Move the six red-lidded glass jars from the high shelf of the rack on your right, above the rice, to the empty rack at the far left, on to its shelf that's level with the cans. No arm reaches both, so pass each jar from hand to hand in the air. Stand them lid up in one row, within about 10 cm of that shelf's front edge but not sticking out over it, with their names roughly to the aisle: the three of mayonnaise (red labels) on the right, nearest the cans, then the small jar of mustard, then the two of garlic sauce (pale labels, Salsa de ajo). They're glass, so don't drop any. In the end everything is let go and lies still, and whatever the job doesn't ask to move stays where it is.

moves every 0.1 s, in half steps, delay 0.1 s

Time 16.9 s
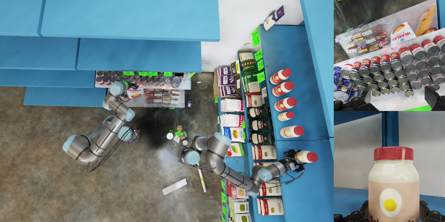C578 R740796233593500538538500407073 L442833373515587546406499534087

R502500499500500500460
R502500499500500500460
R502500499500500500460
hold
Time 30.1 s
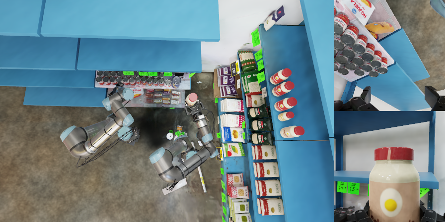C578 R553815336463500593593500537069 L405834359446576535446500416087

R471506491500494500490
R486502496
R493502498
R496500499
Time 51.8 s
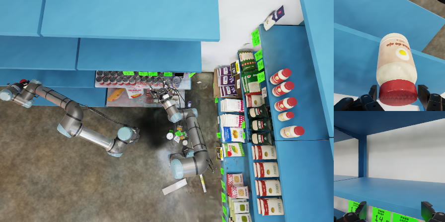C578 R492801364452500588588499548087 L209875386476577559407500462069

R713454377498536501500
R685472375500534500500
R648488386500530500500
R612500403500526500500
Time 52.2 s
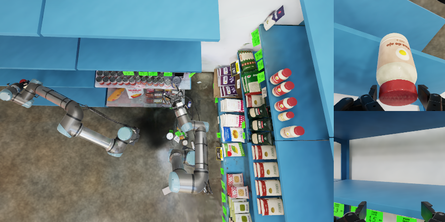C578 R518794351466500594594500534087 L209874386476577559407500462069

R577504430500518500500
R548506455500512500500
R525504474500508500500
R512504487
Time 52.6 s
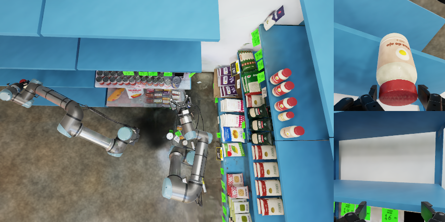C578 R529794341474500597597499526087 L209874386476577559407500462069

R506502494
R504502499
hold
hold
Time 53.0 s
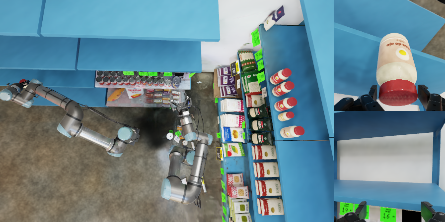C578 R530794340475500597597499525087 L209874386476577559407500462069

hold
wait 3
R506500504
R526500512500504500500
R556498525500510500500
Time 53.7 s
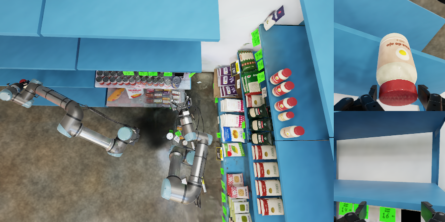C578 R530794340476500597597500524087 L209874386476577559407500462069

R597498540500520500500
R640496552500528500500
R685494560500538500500
R730494561500544500500
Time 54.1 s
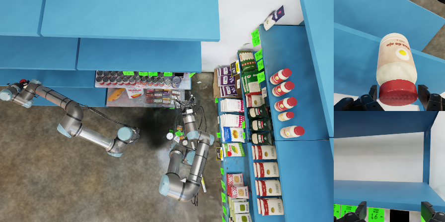C578 R543794346485500599599500515087 L209874386476577559407500462069

R771494552500552500500
R719494537502542499500
R748494522502546499500
R775494502502550499500
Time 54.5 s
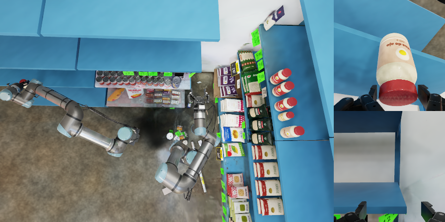C578 R572794352504500600600500496087 L209874386476577559407500462069

R723494495500540500500
R762496473500548500500
R792496445500554500500
R739496449500544500500
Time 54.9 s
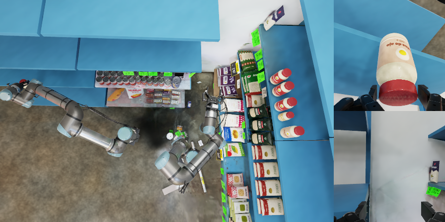C578 R602794351523500597597500477087 L209874386476577559407500462069

R772498418500550500500
R699498431500536500500
R733498398499544498500
R762500360501552497500
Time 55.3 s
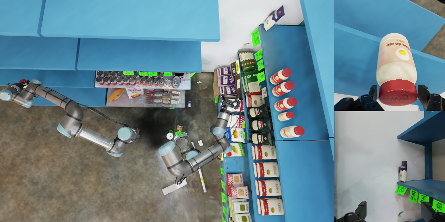C578 R629794344539501592592500461087 L209874386476577559407500462069

R714500379501542497500
R735500342501548497500
R668500376500536500500
R687500340500542500500
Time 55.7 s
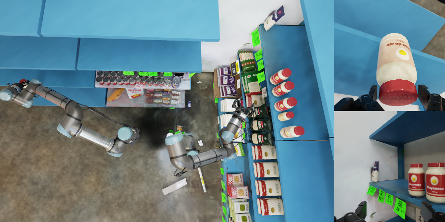C578 R657795329556500583583500444087 L209874386476577559407500462069

R699502306500546500500
R659500337500538500500
R663502308500542500500
R653502293499542498500
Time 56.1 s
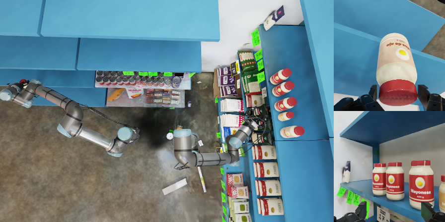C578 R682795307571500570570500429087 L209874386476577559407500462069

R617502333499534498500
R612502320499534498500
R600502320499534498500
R589502322500532500500
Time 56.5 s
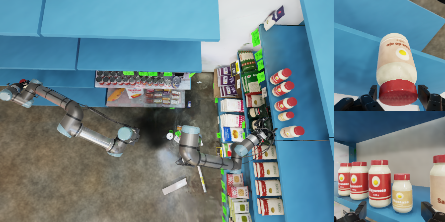C578 R697796285581500558558500419087 L209874386476577559407500462069

R574502338500530500500
R553500375500522500500
R532500416500514500500
R517498452499508498500
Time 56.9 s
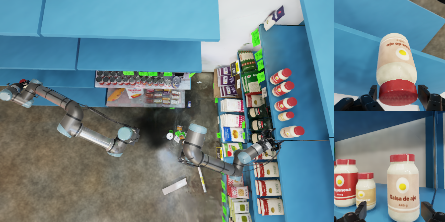C578 R705796267587501549549500413087 L209874386476577559407500462069

R508498476
R504496488
R502496495
R501496497
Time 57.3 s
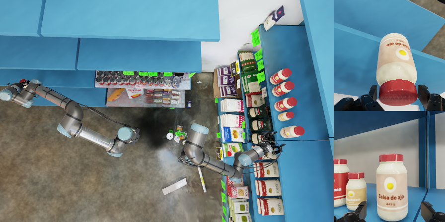C578 R706797264588500547547500412087 L209874386476577559407500462069

hold
hold
hold
hold
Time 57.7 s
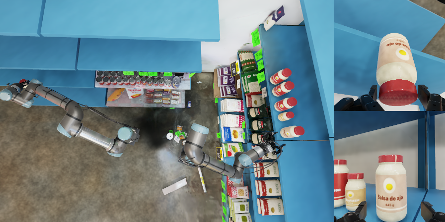C578 R707796264588500547547499412087 L209874386476577559407500462069

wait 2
R508500506 L499506509
R517500511 L498512518
R527500516 L497520527
R532500518 L497524533
R537500521 L496524537
R538500523 L495524540
